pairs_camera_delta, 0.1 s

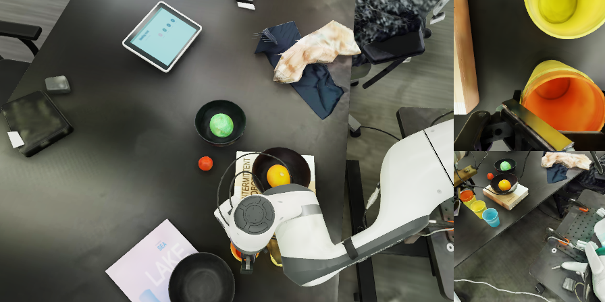R 53 257 875, 0 43 90, -7 90 -43, 80. Camera 976, 0 -44 -90

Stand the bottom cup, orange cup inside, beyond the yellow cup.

position x=+0 y=+3 z=+1 rotation rx=-0.6 ry=+0.0 rz=-0.3 grip=-36
